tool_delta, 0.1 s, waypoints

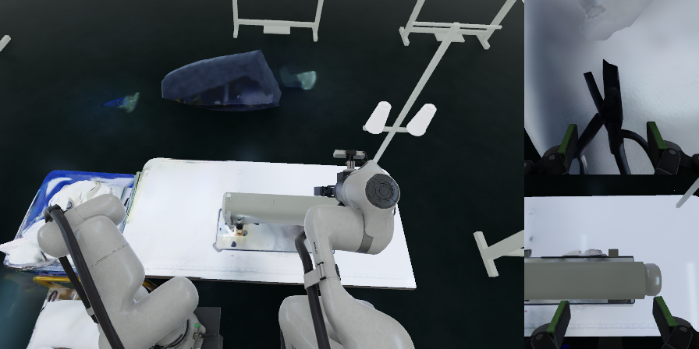R 247 798 450, 0 87 49, 100 1 0, 90. L -505 1419 151, -4 96 -29, -95 5 29, 78. Camera 1197, 2 84 54, 100 -2 0

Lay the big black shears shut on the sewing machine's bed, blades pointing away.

L498499509500500500458
